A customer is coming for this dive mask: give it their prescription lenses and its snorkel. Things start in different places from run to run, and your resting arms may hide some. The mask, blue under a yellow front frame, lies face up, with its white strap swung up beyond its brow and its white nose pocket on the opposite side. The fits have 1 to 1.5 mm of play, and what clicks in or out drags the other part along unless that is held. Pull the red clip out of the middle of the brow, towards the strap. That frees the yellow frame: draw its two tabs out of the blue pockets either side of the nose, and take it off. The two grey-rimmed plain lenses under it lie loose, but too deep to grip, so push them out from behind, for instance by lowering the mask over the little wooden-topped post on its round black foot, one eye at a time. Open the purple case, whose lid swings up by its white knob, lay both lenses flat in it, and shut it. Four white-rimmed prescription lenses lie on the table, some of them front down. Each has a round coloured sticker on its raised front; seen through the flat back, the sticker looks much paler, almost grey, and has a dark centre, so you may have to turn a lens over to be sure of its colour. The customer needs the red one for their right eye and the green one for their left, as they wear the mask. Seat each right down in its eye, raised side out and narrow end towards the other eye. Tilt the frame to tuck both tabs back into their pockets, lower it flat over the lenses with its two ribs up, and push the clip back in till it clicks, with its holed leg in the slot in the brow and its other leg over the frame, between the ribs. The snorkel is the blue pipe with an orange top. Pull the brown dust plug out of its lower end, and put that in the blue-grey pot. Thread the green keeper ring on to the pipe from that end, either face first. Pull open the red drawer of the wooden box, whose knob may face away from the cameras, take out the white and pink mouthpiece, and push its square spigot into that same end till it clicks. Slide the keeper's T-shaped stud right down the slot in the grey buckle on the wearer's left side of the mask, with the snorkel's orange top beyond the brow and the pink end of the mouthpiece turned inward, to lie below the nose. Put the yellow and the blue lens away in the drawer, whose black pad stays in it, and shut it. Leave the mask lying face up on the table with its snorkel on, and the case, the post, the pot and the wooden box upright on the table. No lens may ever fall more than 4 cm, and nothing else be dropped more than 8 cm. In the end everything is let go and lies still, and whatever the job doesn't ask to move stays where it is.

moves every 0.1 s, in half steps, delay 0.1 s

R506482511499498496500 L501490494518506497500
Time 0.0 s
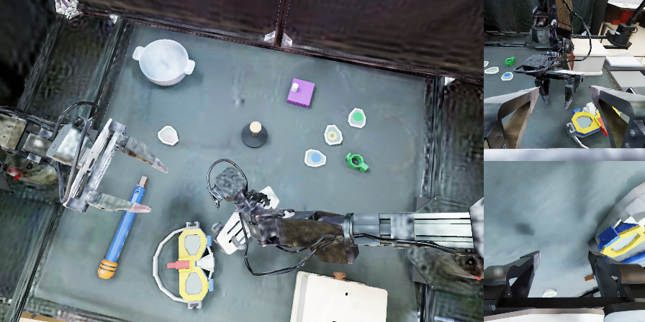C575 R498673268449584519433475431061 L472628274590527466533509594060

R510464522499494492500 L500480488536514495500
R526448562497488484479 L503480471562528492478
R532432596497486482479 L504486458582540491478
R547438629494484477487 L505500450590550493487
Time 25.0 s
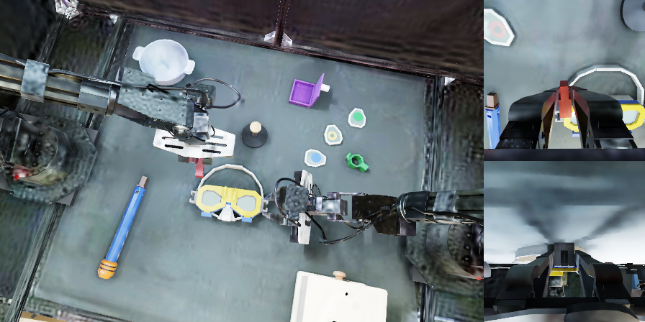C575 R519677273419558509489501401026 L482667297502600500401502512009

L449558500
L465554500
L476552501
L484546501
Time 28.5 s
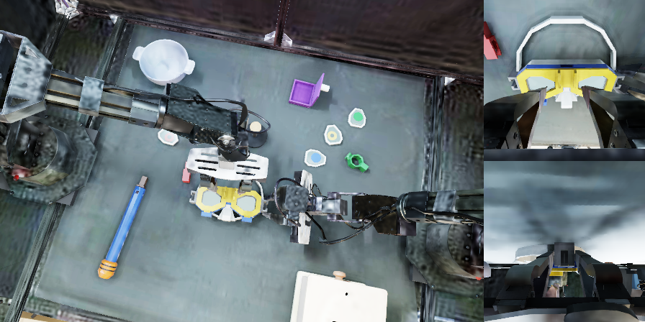C575 R519677273419558509489501401026 L499667280500597477401503512041

L507504497
L504498497
L501496496
L502494498
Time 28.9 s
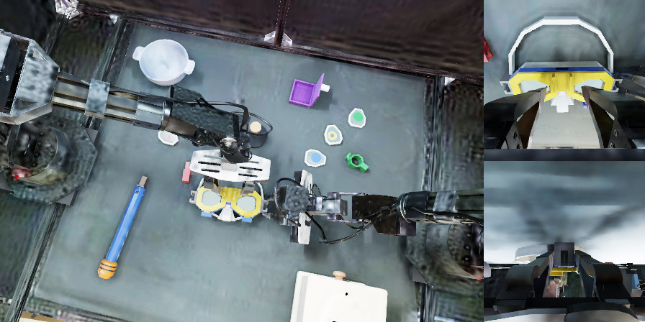C575 R519677273419558509489501401026 L500669279501597476401504512041

L502494498
L502494500
L502494498
L502494500
L502494500
L502496500
L502496500
L502496500
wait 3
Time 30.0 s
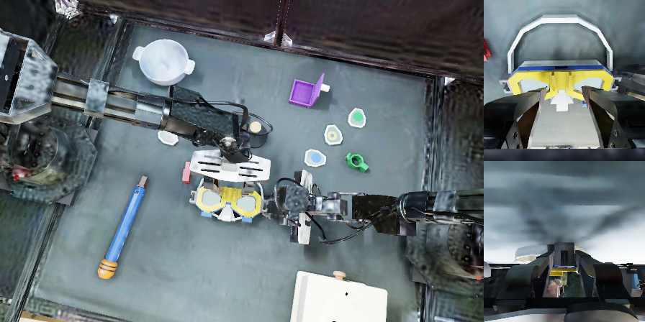C575 R519677273419558509489501401026 L500668279501597476401504512041

L498510500500500502500
L496520499501500506500
L496522499501500506500
L494526499501500508500
L498522498
L498520498
L498516498
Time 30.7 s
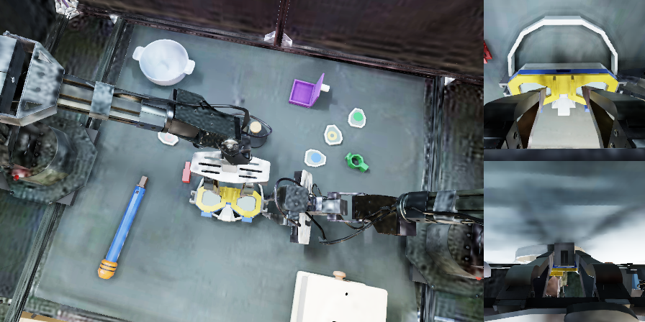C575 R519677273419558509489501401026 L500671279499597476401502512041

L498514500
L498512500
L498512498
L496512501
L498512500
L498508500
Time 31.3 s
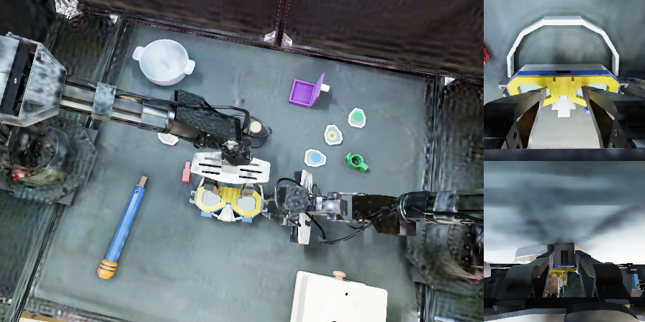C575 R519677273419558509489501401026 L500672279499597476401502512041

L498504500
hold
hold
L498504500
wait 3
L500500500
L500498500
L500498500500500500460
L500498500500500500460
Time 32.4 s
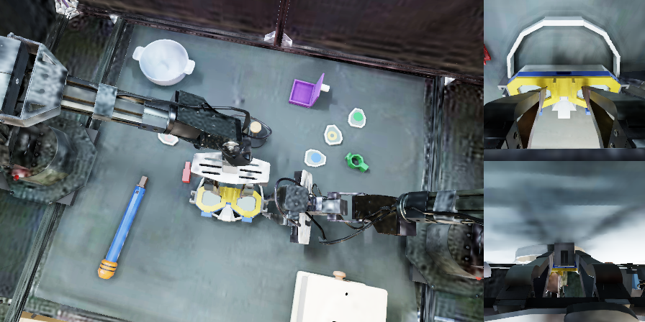C575 R519677273419558509489501401026 L500672279499597476401502512028

L500498500500500500472
L500498500500500500476
L500500500500500500476
L500498500500500500476
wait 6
L501500506
L502498510
L502500512
L501500518
L503500516
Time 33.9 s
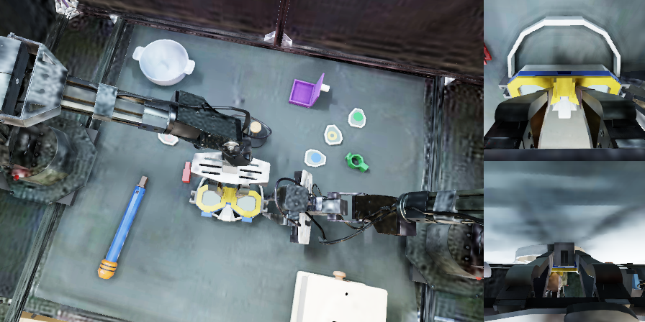C575 R519677273419558509489501401026 L499672279498597476401501512025

L503500516
L505476513
L503454514
L494422499
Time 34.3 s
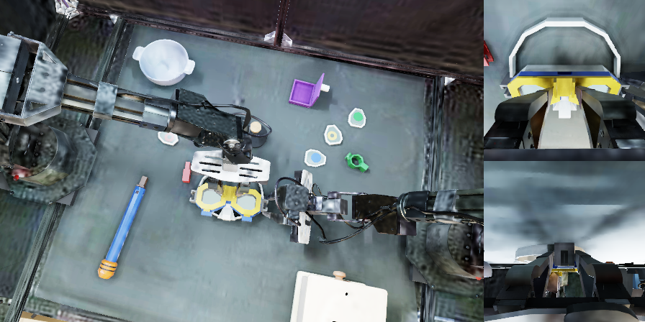C575 R519677274419558510488501401026 L499671280497597476401500512024

R500504498 L483396485
R502508498 L453422448
R500504498 L433462413
R500504498 L422508401
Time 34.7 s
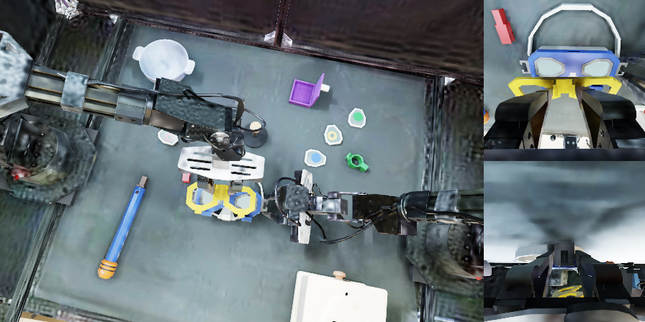C575 R519677274419558510489501401026 L492658274497597477401500511024

R500504498 L424530409
L438546430
L448554443
L468560461
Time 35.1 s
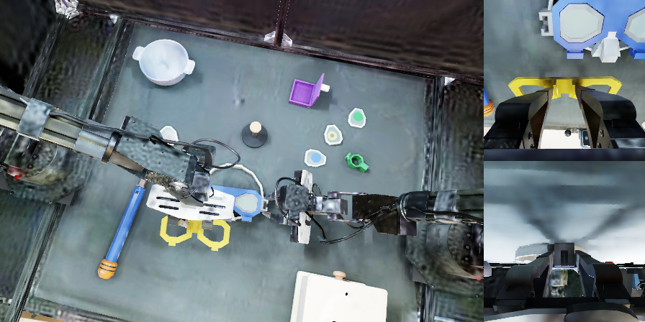C575 R519677274419558510489501401026 L480666259497597477401500513024

L479564475
L488562490
L495556497
L498544498
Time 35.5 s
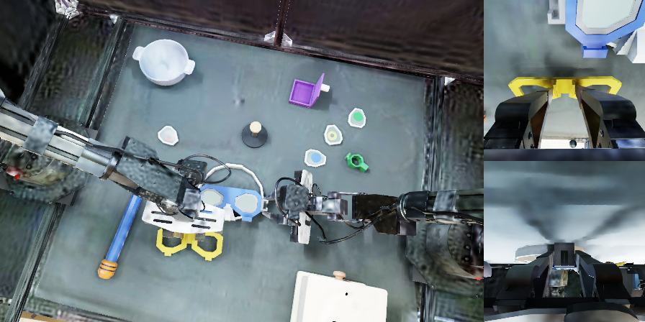C575 R519677274419558510489501401026 L478675256499597477401501512024

L498534498
L496522501
L496514501
L496510501
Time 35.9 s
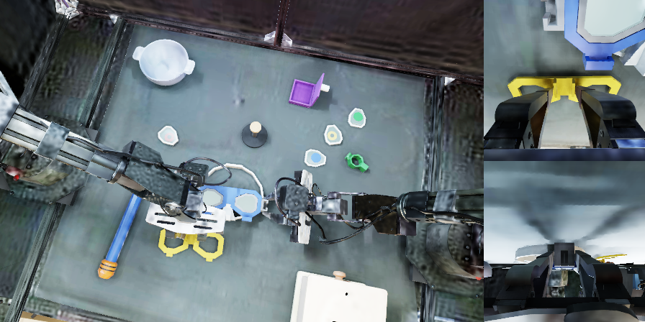C575 R519677274419558510489501401026 L478678256499597476401502511024

L494508501
L496508501
L496508501
L496506501500502502514
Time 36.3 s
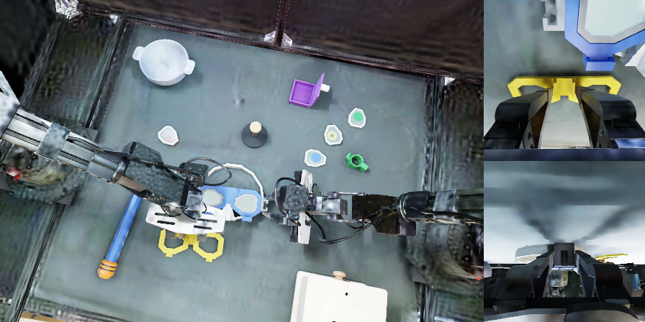C575 R519677274419558510489501401026 L478679256499597476401502511024

L496504501500502502513
L498502500500500500511
hold
hold
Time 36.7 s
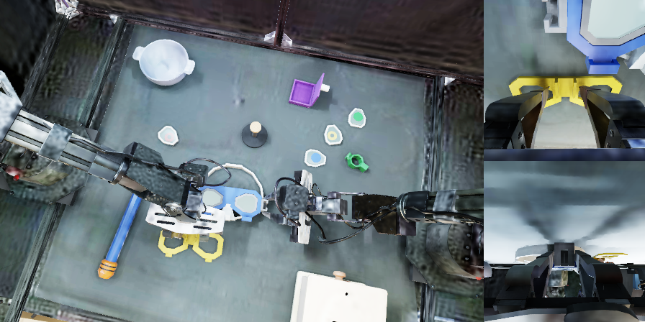C575 R519677274419558510489501401026 L478680256498597476401501512036

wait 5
L500478500
L500458500
L504430522506504499500
L514410542511508494500
L521404579517514491524
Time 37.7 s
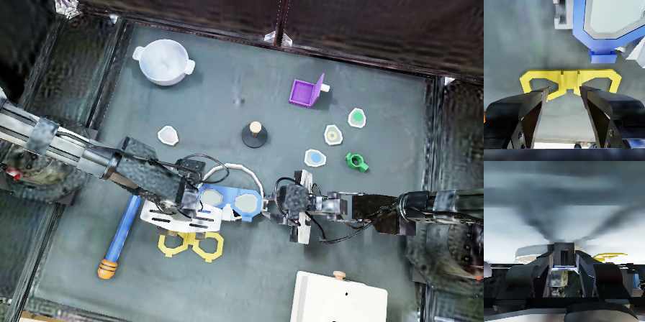C575 R519677274419558510489501401026 L476671259497598480401500516036

L527406611520516488524
L530418635524518487514
L532430645526520487500
L530444649528520488500
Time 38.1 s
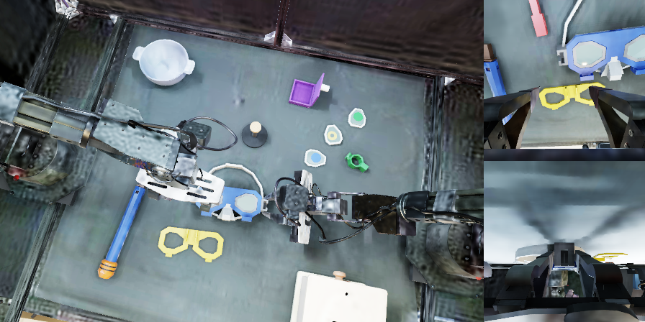C575 R519677274419558510489501401026 L479658279501600493404503528059

L531454651528520488500
R503480504 L530464647526518487500
R503458506500502502490 L527472641526518487500
R515420526501510504490 L526482625524516487500
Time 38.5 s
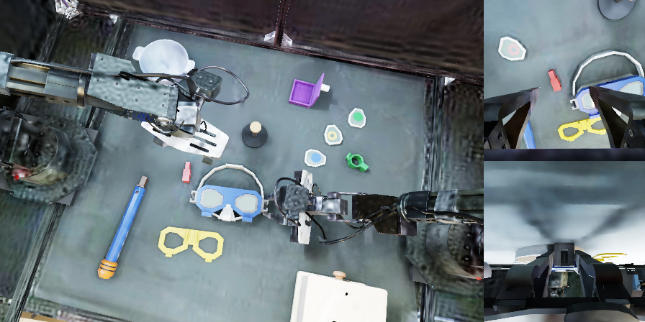C575 R520676273420560509489501401026 L482653304506599509409502541059

R524390542501518508490 L526490613522516488500
R547386577502532510490 L522500596519514490500
R564396602502540510490 L518506584517512491500
R572430612502544510490 L512516563513510495500
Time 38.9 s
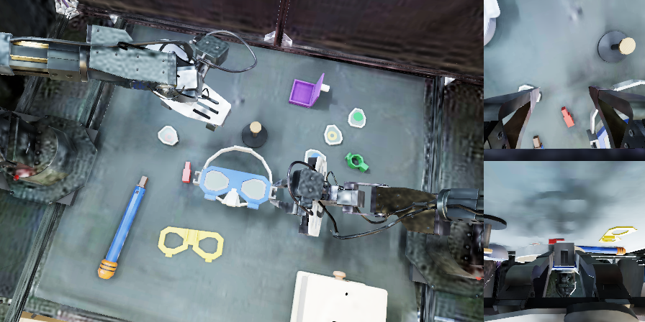C575 R524661281420557519479502402026 L485652319512598518413502549059

R574460612502544510490 L509522549511508496500
R562494592501538508490 L506516529508504499500
R551516578501532508490 L505508517
R532528551501522508490 L504504511
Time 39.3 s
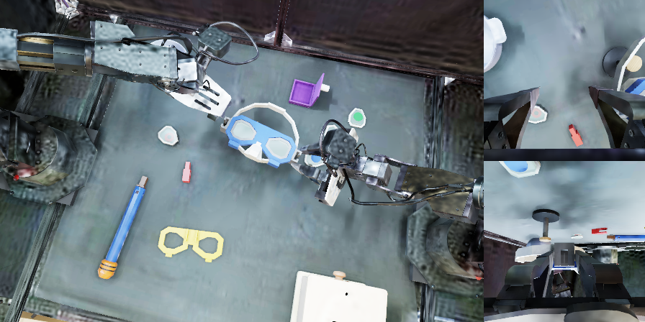C575 R536656299425553539455502411026 L486655326515596523415501552059

R522536532501516504490 L504504509
R513524516500508502490 L502502510
R508512511 L502502510
R508502509 L503500507
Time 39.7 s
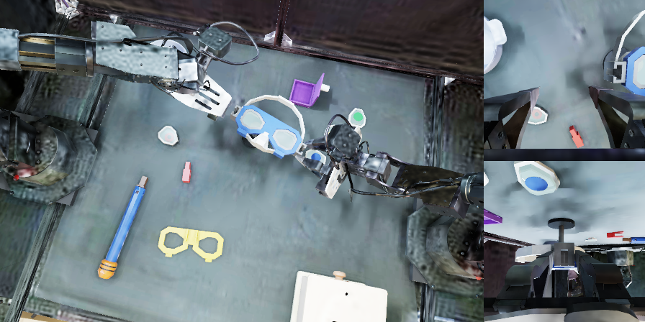C575 R538661302426552543451502413026 L486655327515596524415501552059

R507500507 L503500504
R505500507 L503498504
R505500507
R505500505
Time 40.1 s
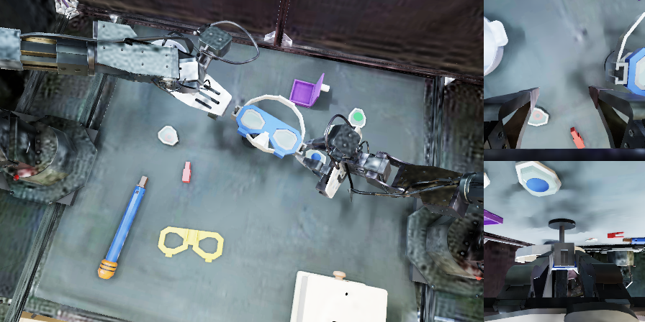C575 R538661303426552543450502413026 L486655327515596524415500552059

R505500503
hold
hold
hold
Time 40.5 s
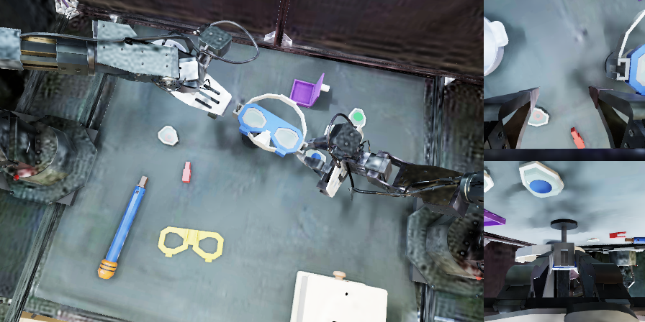C575 R539661303427552544449501414026 L486655327515596524415500552059

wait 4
R500510500498500498490
R504524497497500494490
R506532497494502491490
R507534495494500491490
R505532495496500491490
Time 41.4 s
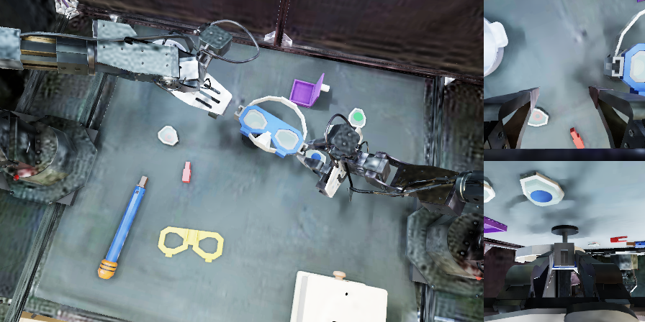C575 R539664303428555543448500414026 L486655327515596524415500552059

R503526493497498493490
R503524493497498494490
R503524493497498494490
R503522493497498494490
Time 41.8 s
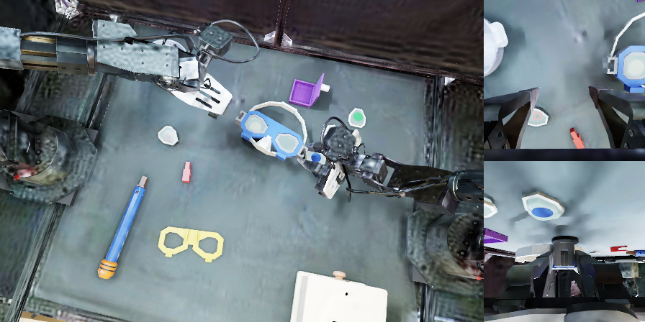C575 R540669303431559542449501414026 L486655327515596524415500552059

R503522493497498494490
R503514495
R501508496
R502506498
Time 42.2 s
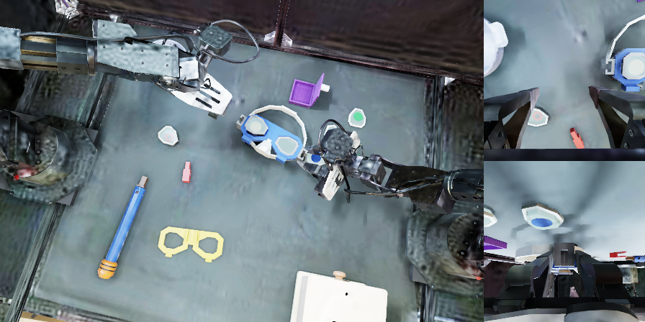C575 R541671302431560541449501414026 L486655327515596524415500552059

R502504498
R502504498
R502504498
R502504498
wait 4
L511484494
L523466492
L565470477499502496500
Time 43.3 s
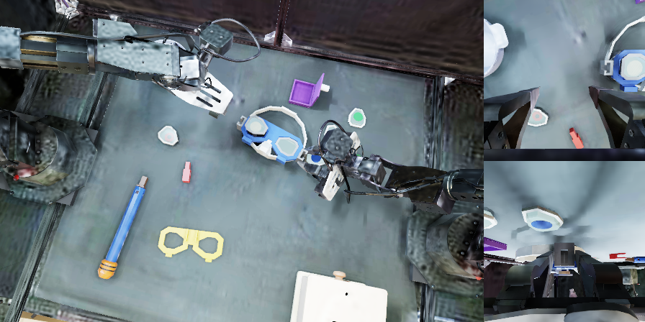C575 R541672302432561541449501414026 L487653328515596524414500552059

L599482465
L614504456499504494500
L612518456
L593532464
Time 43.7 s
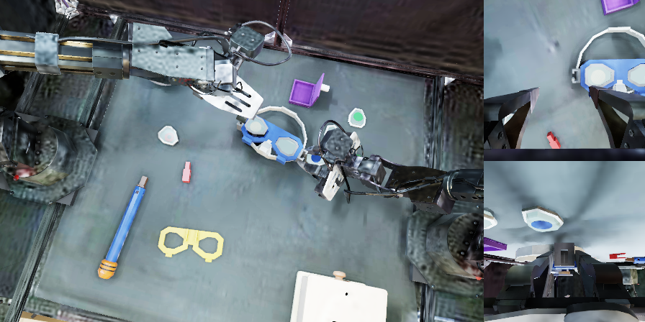C575 R541672302432561541449501414026 L505653322517596524416502554059

L574540472499500496500
L549538480
L532534488
L517518493
